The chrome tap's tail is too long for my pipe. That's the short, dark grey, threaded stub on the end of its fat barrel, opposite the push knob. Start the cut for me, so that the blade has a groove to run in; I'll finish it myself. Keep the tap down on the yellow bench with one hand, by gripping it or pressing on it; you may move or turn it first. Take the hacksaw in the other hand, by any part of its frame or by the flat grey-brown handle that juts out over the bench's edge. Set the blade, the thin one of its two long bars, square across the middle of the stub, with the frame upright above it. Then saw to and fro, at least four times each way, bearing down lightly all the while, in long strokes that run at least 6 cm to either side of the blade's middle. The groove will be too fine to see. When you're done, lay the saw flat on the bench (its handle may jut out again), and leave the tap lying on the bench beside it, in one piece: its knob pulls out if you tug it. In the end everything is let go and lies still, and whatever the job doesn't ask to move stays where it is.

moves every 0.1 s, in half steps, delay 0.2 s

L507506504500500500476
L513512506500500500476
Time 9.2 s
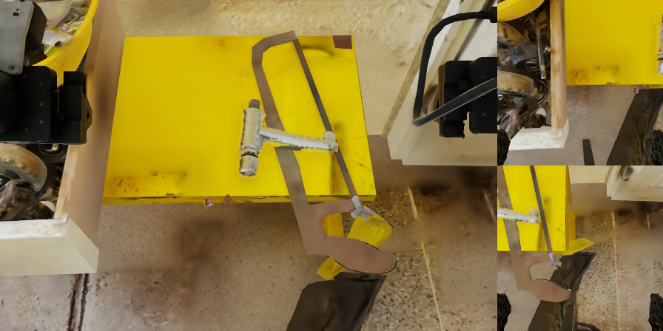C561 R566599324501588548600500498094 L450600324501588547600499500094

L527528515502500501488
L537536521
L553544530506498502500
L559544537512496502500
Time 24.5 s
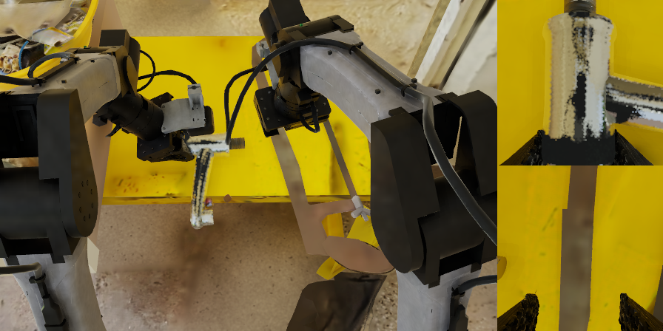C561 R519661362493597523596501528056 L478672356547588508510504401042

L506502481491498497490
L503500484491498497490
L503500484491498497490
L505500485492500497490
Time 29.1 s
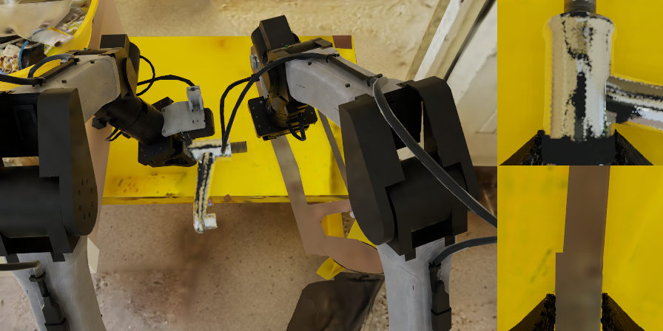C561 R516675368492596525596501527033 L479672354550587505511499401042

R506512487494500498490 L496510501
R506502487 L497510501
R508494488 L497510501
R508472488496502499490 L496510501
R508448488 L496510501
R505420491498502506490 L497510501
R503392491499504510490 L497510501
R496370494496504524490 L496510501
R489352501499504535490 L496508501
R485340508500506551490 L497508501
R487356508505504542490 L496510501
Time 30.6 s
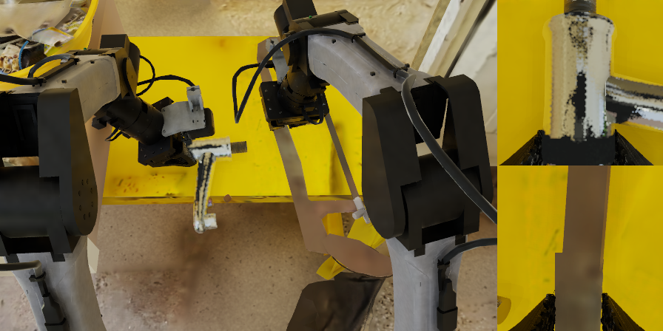C561 R517666366476596513596521520033 L479672354550587505511499401042

R470348509511502550490 L496508501
R472356508513502542490 L497510501
R466350508512502553490 L497508501
R468358508514500545490 L496510501
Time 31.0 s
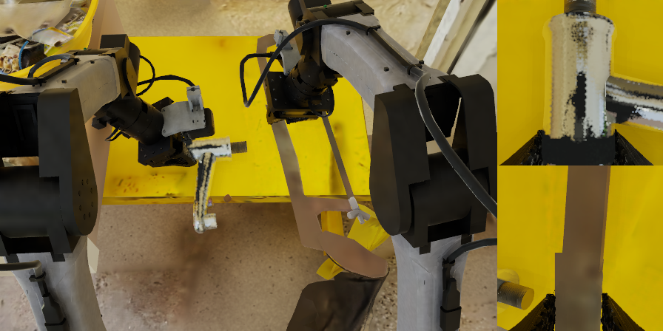C561 R516663367465593510593533517033 L479672354550587505511499401042

R464348507511502554490 L496510501
R466356506514500547490 L496510501
R466360506516500539490 L496510501
R463358504514500547490 L496508501
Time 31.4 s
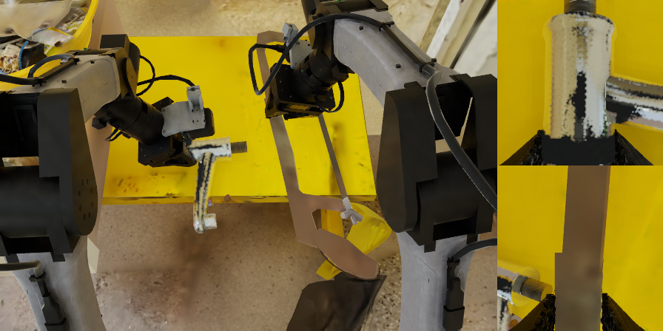C561 R515660367454588509588545513033 L479672354550587505511499401042

R465360505514500545490 L497510501
R460352508513502557490 L497510501
R464358507515502549490 L496510501
R458352507514502559490 L496510501
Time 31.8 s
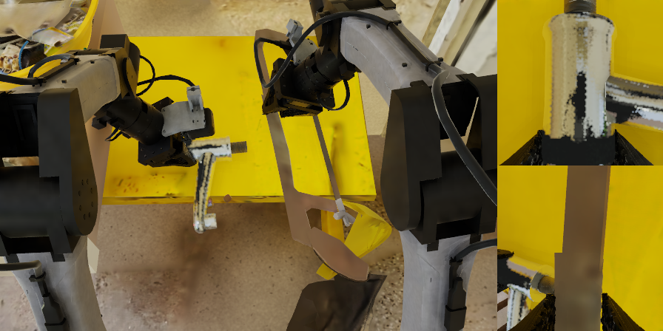C561 R514658367446584508584553511033 L479672354550587505511499401042

R461358504514500551490 L496510501
R455354502511500561490 L496510501
R453352503511500569490 L496510501
R457358502513500561490 L496510501
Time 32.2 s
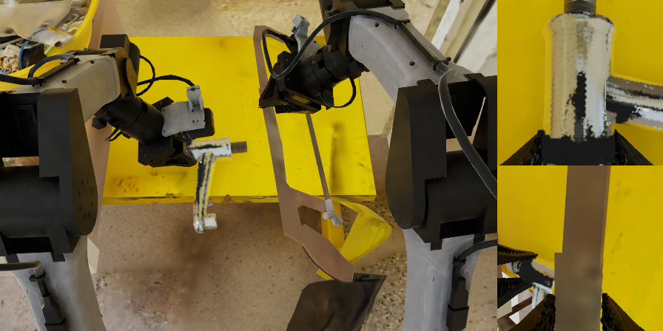C561 R512655368437577508577563506033 L479672354550587505511499401042

R455354502511500567490 L496508501
R461358497511498556490 L496510501
R454352497508498564490 L496510501
R461356496509496556490 L496510501
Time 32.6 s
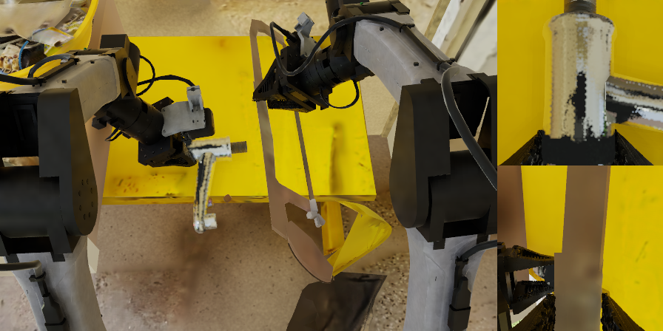C561 R509653369425566510566575503033 L479672354550587505511499401042

R458352494508496564490 L496510501
R465356492509496556490 L496510501
R461354491509494562490 L496508501
R468356489509494554490 L496510501
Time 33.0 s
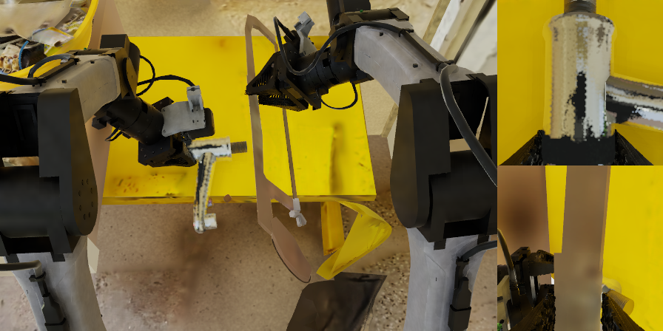C561 R506651370418556511556583500033 L479672354550587505511499401042

R464352488507492559490 L496510501
R470354488508490551490 L496510501
R473358485508488545490 L496508501
R472360484509488547490 L496510501
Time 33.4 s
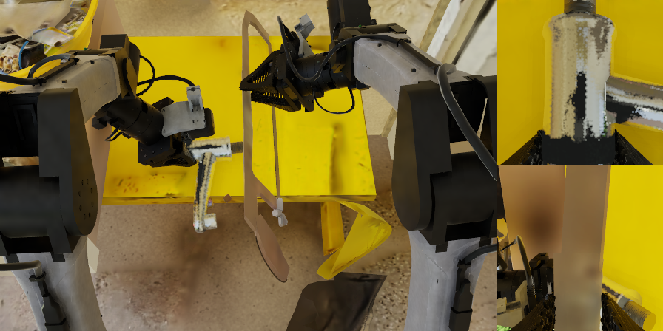C561 R504650371412546514546589497033 L479672354550587505511499401042

R468362483512486553490 L496510501
R464366482516484554490 L496510501
R466366482518482553490 L496510501
R471366480517480544490 L496510501
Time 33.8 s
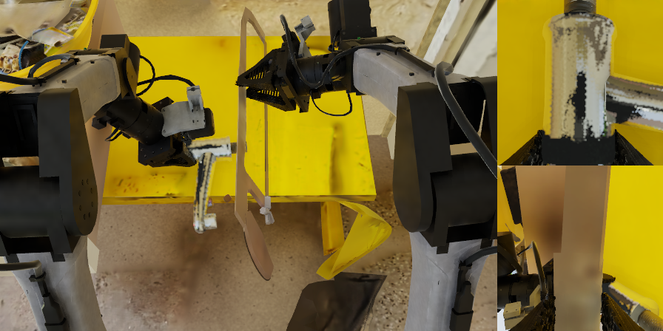C561 R502649372409537517537593496033 L479672354550587505511499401042

R469368479520478542490 L496510501
R466372476522474541490 L496510501
R466378476527474539490 L496510501
R466382476530472537490 L496510501
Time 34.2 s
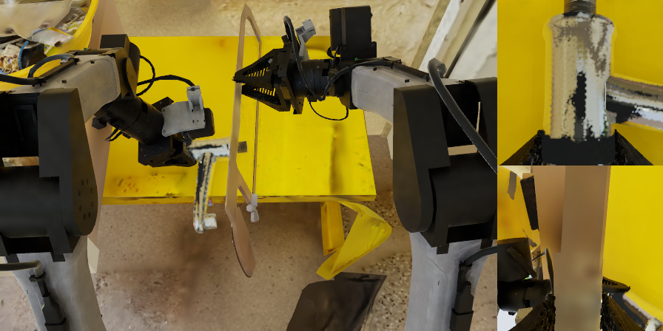C561 R500648373406527519527596495033 L479672354550587505511499401042

R472386478532472532490 L496510501
R477392480535472529490 L496510501
R483398482534474524490 L497510501
R487404481533476520490 L496510501
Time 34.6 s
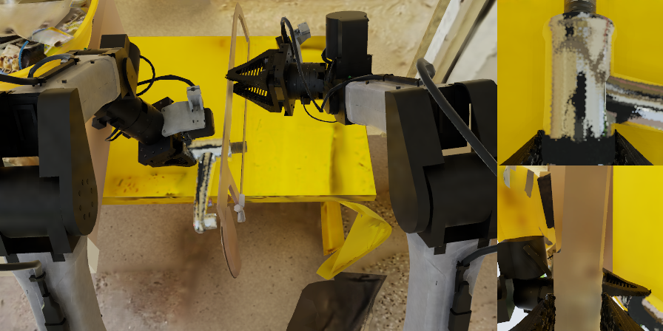C561 R498645373403519518518598495033 L479672354550587505511499401042

R487408481530476516490 L496508501
R487410481531476515490 L496508501
R489416482530478512490 L496510501
R492422487528482511490 L496510501
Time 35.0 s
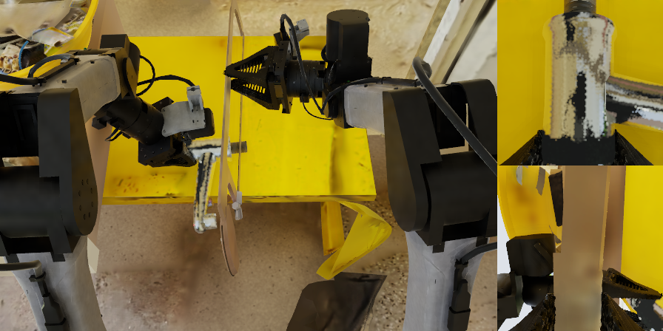C561 R497643372402514516514599497033 L479672354550587505511499401042

R492430491525486508490 L496510501
R496442492519490506490 L496510501
R497458495514496503490 L496510501
R499472496508500501490 L496510501
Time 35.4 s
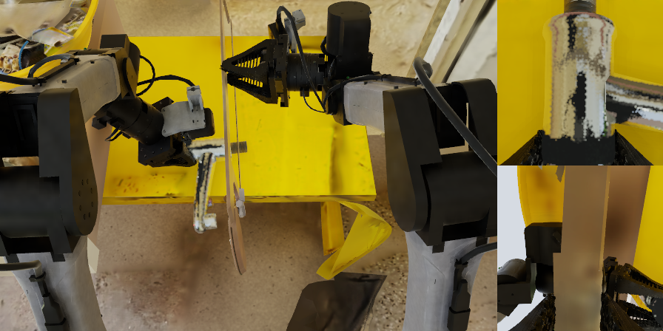C561 R496637371401509510510599507033 L479672354550587505511499401042

R502486501 L496510501
R501498503 L496510501
R503508505 L496510501
R503510505 L496510501
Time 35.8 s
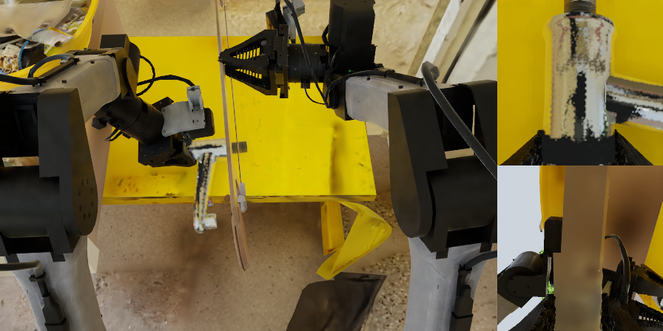C561 R495633370401507509508599511033 L479672354550587505511499401042

R503510505 L496510501
R501532498496496501490 L496510501
R501560492496488501490 L497508501
R501576492496488501490 L496510501
R502592494494490500490 L496510501
R503598499492494499490 L496510501
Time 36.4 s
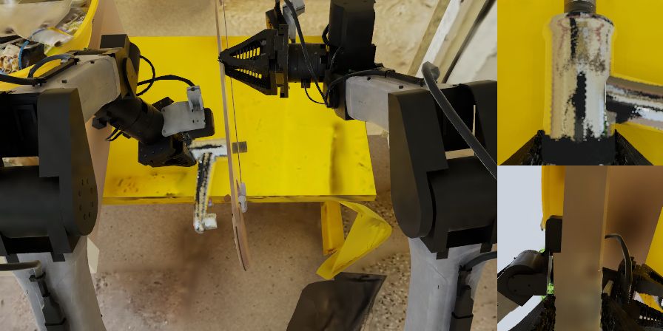C561 R495633370400507506507599513033 L479672354550587505511499401042

R502596501492496499490 L496510501
R504588499490500499490 L496510501
R505586497489504496490 L496510501
R510586465482502496490 L496510501
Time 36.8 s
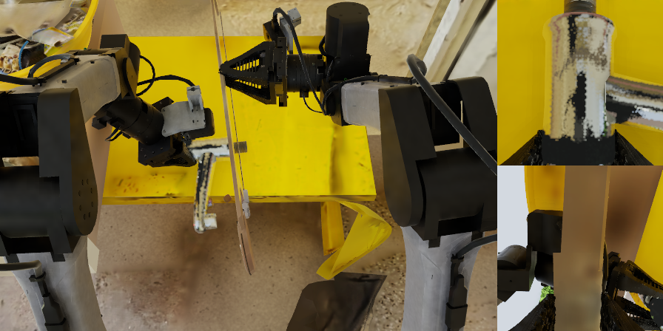C561 R495640370400507505507599513033 L479672354550587505511499401042

R513590435476500496490 L496510501
R515588418472498497490 L496510501
R515568410475500498490 L497510501
R516566402473500497490 L496508501
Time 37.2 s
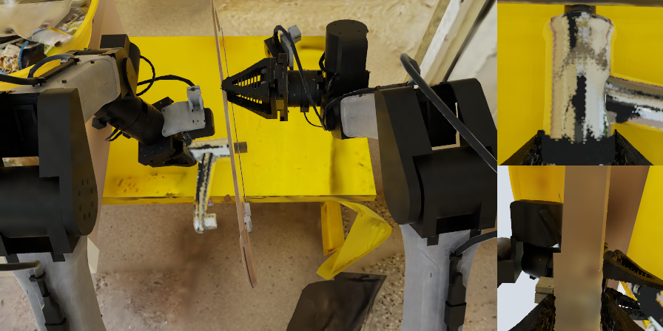C561 R496645364400507504508599511033 L479672354550587505511499401042

R519566394470500496490 L496510501
R515568417468502496490 L496510501
R513566416465502497490 L496510501
R515570412463502496490 L496510501
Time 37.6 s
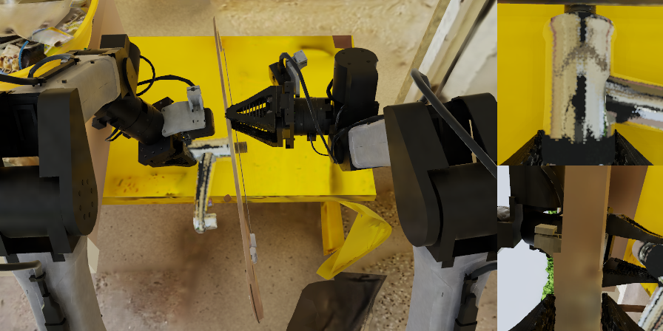C561 R498646351400507503507599511033 L479672354550587505511499401042

R518574396458502494490 L496508501
R514574414455504495490 L496510501
R515576412451504494490 L496510501
R514574408449504494490 L496510501
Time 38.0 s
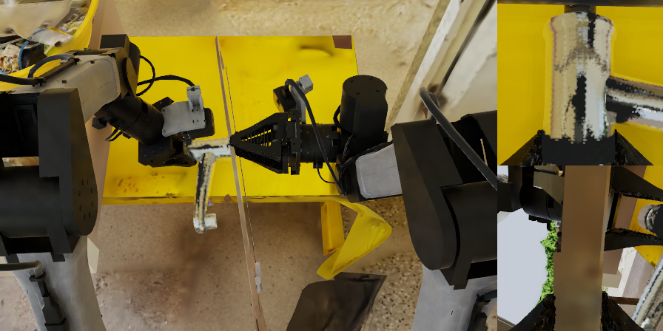C561 R500646340400506503506599513033 L479672354550587505511499401042

R517578394443504494490 L496510501
R515578410443506494490 L496510501
R508570469450508492490 L496508501
R503556522454510491490 L496508501
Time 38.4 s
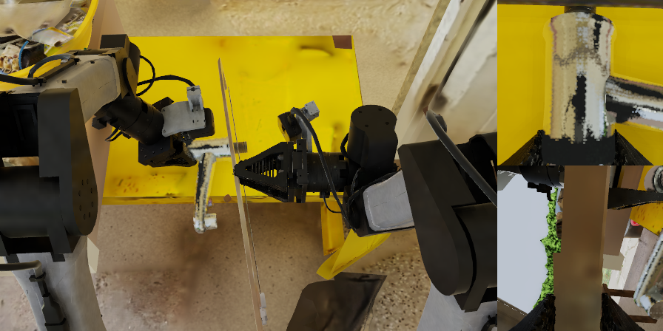C561 R501648328400506502506599514033 L479672354550587505511499401042

R502548556459512490490 L496508501
R502548556463514492490 L496508501
R500554563469512492490 L496510501
R496560568473508493490 L496510501
